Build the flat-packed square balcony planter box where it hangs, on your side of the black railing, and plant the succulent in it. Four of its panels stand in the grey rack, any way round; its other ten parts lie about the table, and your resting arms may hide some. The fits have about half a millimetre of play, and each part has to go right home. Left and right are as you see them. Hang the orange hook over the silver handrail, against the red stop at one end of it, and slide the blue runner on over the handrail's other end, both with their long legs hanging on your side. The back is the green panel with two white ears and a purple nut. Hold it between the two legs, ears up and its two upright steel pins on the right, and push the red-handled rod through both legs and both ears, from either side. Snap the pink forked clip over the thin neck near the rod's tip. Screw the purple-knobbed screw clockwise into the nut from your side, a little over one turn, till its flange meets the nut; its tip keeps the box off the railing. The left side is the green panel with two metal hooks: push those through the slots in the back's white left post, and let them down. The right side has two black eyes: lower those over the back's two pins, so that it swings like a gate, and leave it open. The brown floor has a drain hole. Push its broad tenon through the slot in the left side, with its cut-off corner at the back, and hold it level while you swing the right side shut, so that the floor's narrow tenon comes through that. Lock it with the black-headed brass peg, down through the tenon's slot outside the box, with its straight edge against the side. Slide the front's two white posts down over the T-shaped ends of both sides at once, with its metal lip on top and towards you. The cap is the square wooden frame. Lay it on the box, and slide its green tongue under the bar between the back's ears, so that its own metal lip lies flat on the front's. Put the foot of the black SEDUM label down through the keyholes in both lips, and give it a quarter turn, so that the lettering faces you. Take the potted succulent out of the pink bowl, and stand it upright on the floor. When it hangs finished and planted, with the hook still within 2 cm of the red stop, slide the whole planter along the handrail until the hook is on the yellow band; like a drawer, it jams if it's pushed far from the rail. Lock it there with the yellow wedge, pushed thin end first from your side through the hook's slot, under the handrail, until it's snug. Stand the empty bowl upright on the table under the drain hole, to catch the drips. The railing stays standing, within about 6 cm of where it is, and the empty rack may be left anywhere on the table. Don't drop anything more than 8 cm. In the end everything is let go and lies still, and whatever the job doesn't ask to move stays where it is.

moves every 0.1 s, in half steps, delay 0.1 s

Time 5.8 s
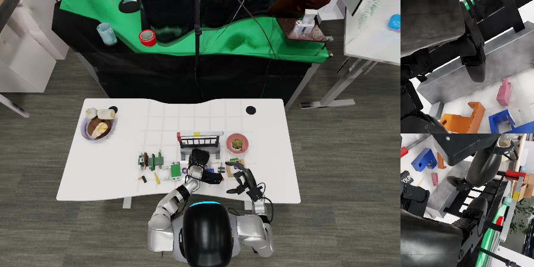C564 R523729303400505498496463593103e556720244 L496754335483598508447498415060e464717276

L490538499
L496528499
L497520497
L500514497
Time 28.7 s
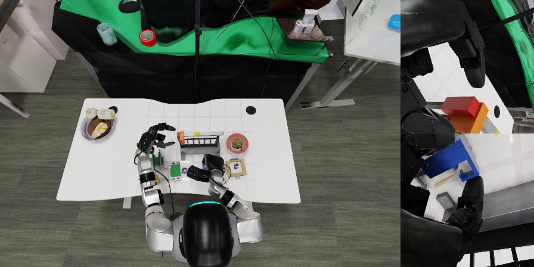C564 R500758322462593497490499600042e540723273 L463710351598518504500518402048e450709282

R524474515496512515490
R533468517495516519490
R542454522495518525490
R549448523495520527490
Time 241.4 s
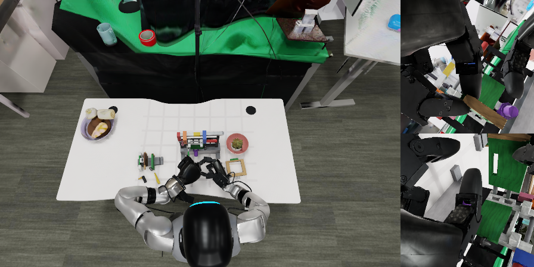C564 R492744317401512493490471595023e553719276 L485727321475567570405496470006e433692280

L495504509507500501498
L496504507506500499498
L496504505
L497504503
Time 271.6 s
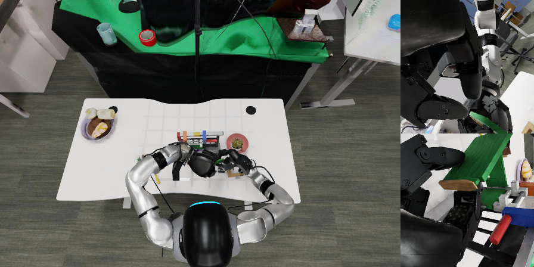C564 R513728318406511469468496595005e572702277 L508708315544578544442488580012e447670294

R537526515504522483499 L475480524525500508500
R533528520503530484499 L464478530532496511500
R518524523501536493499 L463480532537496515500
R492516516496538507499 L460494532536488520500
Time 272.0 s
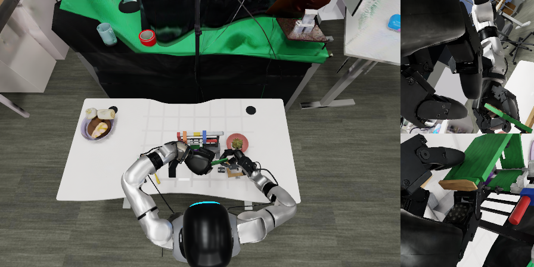C564 R518732321403519484483497598005e573701275 L503705319539573555441474577012e444667292

R471510510493536518499 L461508528535484521500
R462506502489536522499 L467516530530478517500
R466506497486536523499 L475518534530474514500
R477514496487538513499 L487512544532476511500
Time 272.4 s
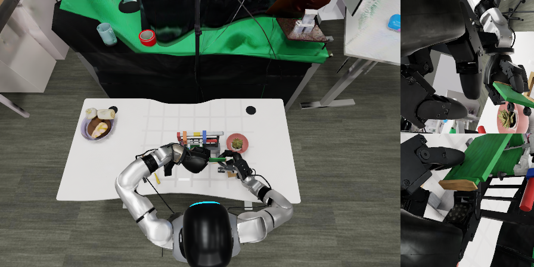C564 R514734324401510506506500600005e571706273 L497705324525564572438454563012e441665290

R484520497488540505499 L494504547536480510500
R488522508491538495499 L502514538534488513500
R485518511494534492499 L504528524527494515500
R487514510496524489499 L504532511517498514500
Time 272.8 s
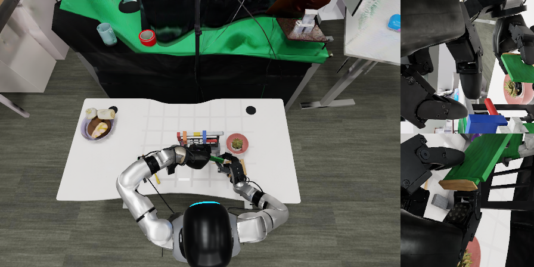C564 R511737326405509531531507595005e568710272 L497708331513551585435440546012e441667290

R484502510501516490499 L501524506511498509500
R481498510502512491499 L500518503508500506500
R478496510504510493499 L500516500506500505500
R478496508504508493499 L501516498503500505500
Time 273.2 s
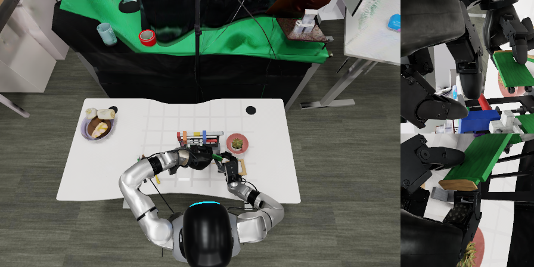C564 R510738330411513543544505590005e565713273 L498711332509546588437434541012e443669292

R482496506504506493499 L498514499
R483496504504506493499 L500510500
R481494505502506494499 L498508499
R483494502 L500506500
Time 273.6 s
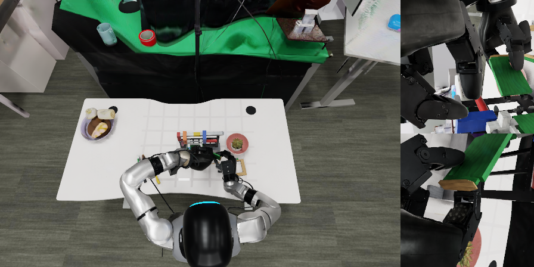C564 R508737332415516549550502586005e563714274 L498712331509545589438433540012e443669292

R486496498 L498506499
R488496495 L497506500
R488496495 L500504500
R487496494 L500502500
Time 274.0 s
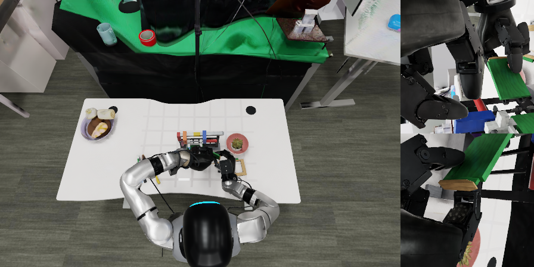C564 R508737333416517551552501585005e562714275 L498713331508545589439432540012e443669292

R487496494
R488498495
R493498496
R496500499
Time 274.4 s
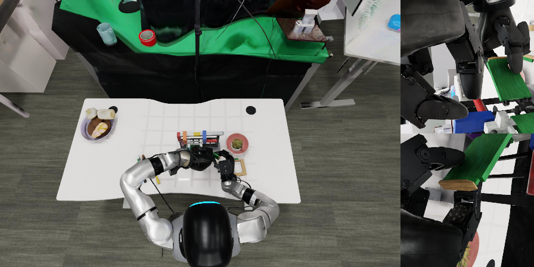C564 R506737332415517550551501586005e561714275 L498713331509545589439432540012e443670292

hold
hold
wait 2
R501500506
R501502511
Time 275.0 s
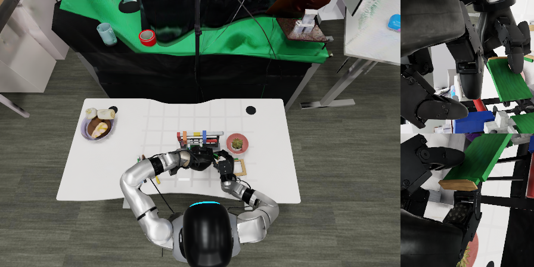C564 R506737332415517549550501586005e561714275 L498713331509545589439432540012e443670292

R501502514501500498499
R502502517
R503500518
R502500517
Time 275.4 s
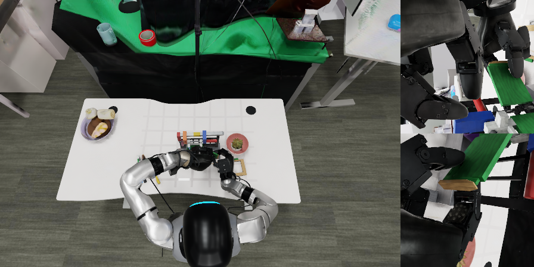C564 R505737334414517549550499587005e560714277 L498713331509545589439432540012e443670292

R504502511
R503502505
R503500503
hold
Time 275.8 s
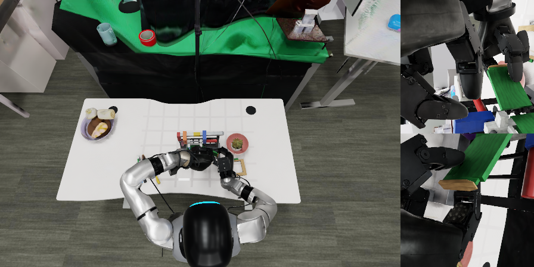C564 R505737335414517549550499587005e560714277 L498713331509545589439432540012e443670292

hold
hold
hold
hold
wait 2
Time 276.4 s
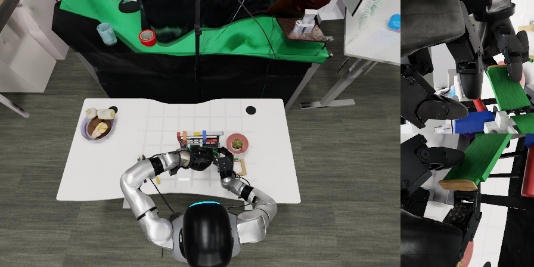C564 R506737336415517549550500587005e560714277 L498713331509545589439432540012e443670292

R500502500
R500506500
R500508500
R500508500
R498508499
R500510497
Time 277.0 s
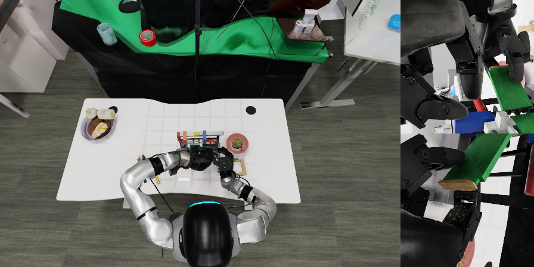C564 R506738336415517550551500586005e559715277 L498713331509545589439432540012e443670292

R500512497
R500514497
R501518496
R501520496
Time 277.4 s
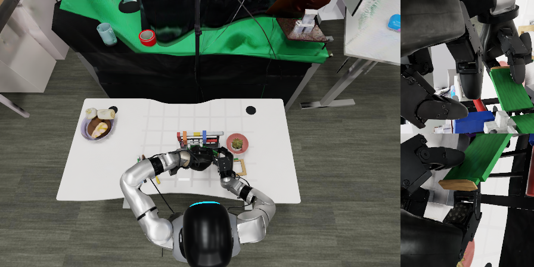C564 R505738336415515550550500586005e558715277 L498713331509545589439432540012e443670292

R502518494
R502516494497498495499
R502514494497498495499
R502512494497498495499
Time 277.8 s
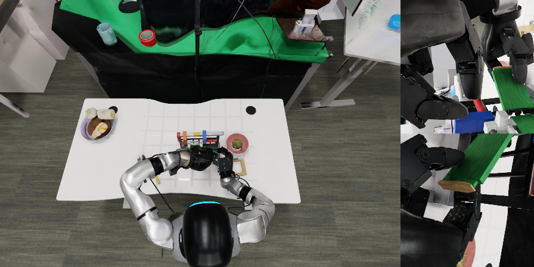C564 R505739336415515550550499586005e558716277 L498713331509545589439432540012e443670292

R502512494
R501510496
R500504497
R500504497
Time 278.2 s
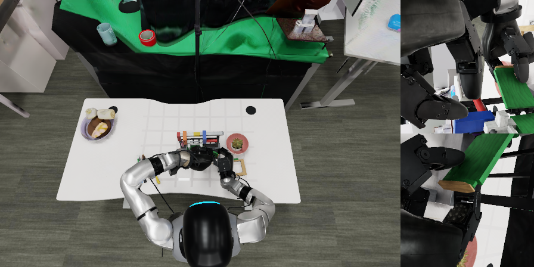C564 R506740336414517549550499587005e558715277 L498713331509545589439432540012e443670292

R500504497
R501504498
R501504498
R501504498
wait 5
R501502498497502497499
R501500498
R501498498496502492499
R500496500498500490499
R502496501496500489499
R502496501495502491499
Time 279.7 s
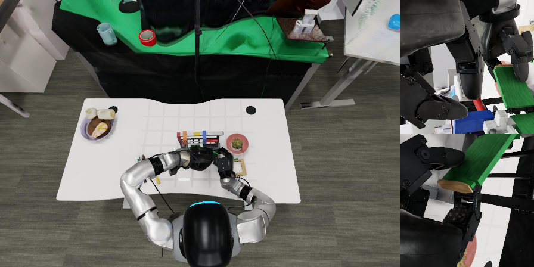C564 R506740336415521549550498587005e559715278 L498713331509545589439432540012e443670292

R500498503495502493499
R499500502
R500502503
R500504503
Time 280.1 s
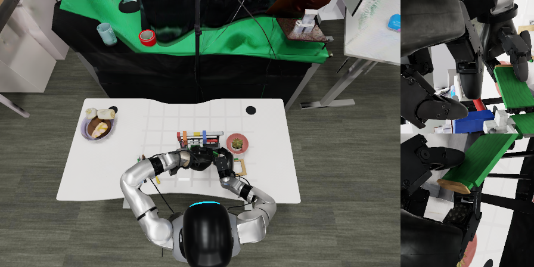C564 R506741336416525549550498587005e559714278 L498713331509545589439432540012e443670292

hold
hold
hold
hold
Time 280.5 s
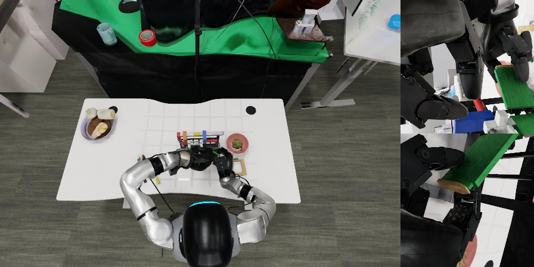C564 R505741336416525549550499587005e559714279 L498713331509545589439432540012e443670292

R502500501500500497499
R502498501499500494499
R503498500496498492499
R504496501495496491499
R503494500496496492499
R503496500497498495499
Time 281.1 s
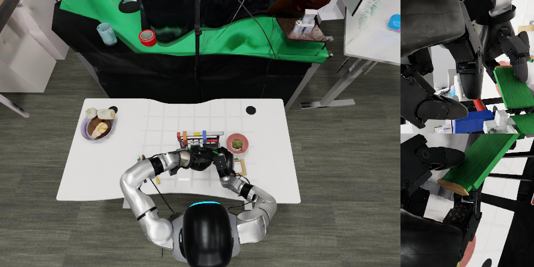C564 R506741336417530547549497587005e559713279 L498713331509545589439432540012e443670292

R500496500
R500496500
R497496500
R497496500
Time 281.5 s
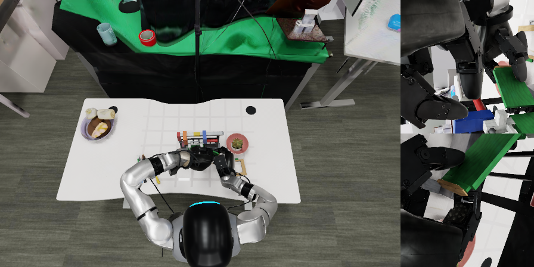C564 R506741336418532547548497588005e560713280 L498713331509545589439432540012e443670292

R499496502
R499496502
R499496502
R497496500
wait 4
R500498500502500501515
R500498500502500501515
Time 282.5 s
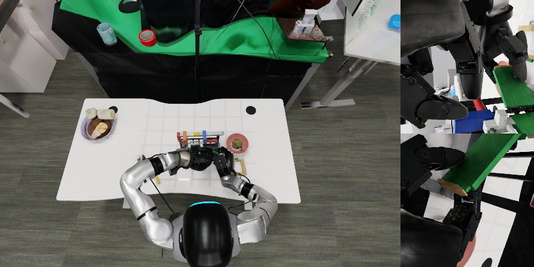C564 R506741336418533546548498588005e560712280 L498713331509545589439432540012e443670292

R500498500502500501511
R497494503503498503508
R497492503503498503506
R497494503503500503506
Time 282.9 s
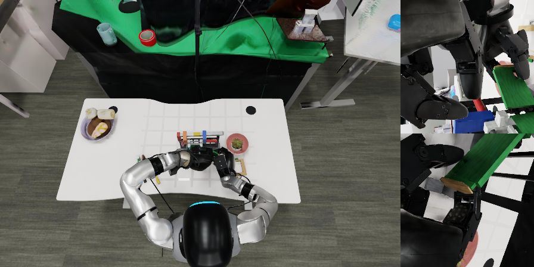C564 R506742336417533546548498588009e560713280 L498713331509545589439432540012e443670292

R499494504502500501505
R497496503502500501505
R499496502500500500505
R499498502500500500505
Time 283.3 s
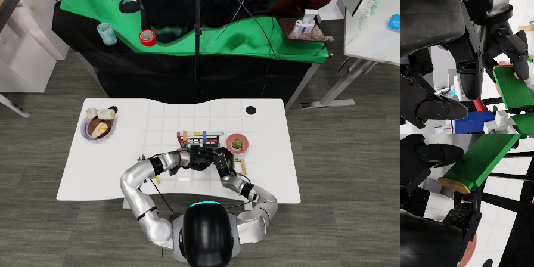C564 R506741336417532546548498588010e560712280 L498713331508545589439432540012e443669292

R499498502500500500505
R500498500500500500505
R500500500500500500505
R500500500500500500505
R507496495500500500505 L494492498
R515492492500500500505 L487482494497502503500
R524490486 L480458483496504505500
R527490483 L480438471493506505500
R520492485 L486444470493504502500
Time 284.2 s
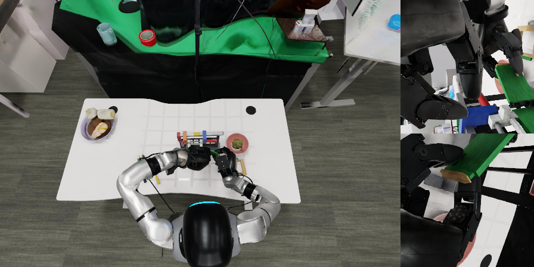C564 R509740335418533546548497588010e563711279 L495709330508545589440431540012e441666290

R527486483 L488446464492508504500
R538484480 L486442460493510505500
R537482481 L485448464496508505500
R534474487507500501500 L490466468495506503500
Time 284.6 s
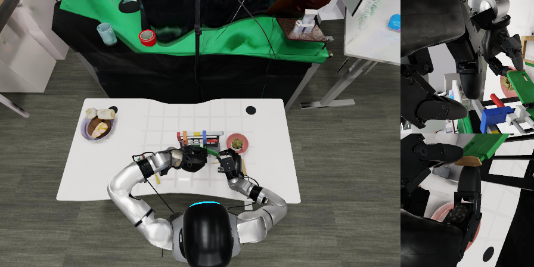C564 R515737332418534546548497588010e568708276 L491698325510547588444430544012e438659285

R539466494511500499500 L493476474494506501500
R550452508524502494500 L494482485
R547442521532502490500 L499492492
R530458517524502494500 L503498497
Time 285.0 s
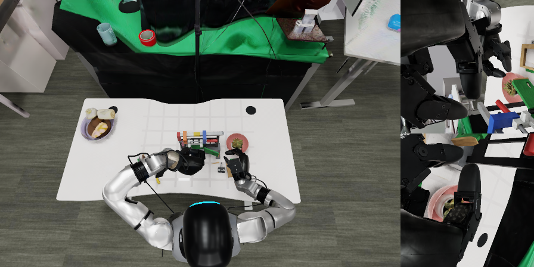C564 R522731332419532549548489587010e573703273 L490693321512549587446430546012e436656281

R533456517526502488500
R541450519530504483500
R534458515524502484500
R531458513524502484500
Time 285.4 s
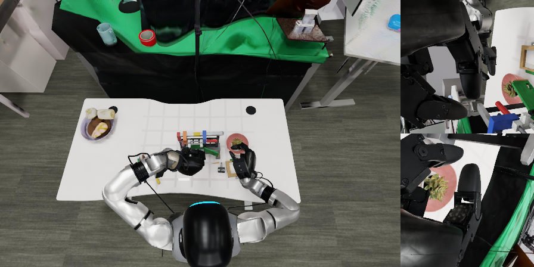C564 R528724335422529555548472583010e575699272 L490693321512549586446430547012e436656281

R534456513526502478500
R537448512533502470496
R531452510533500467500
R519464505532498464500
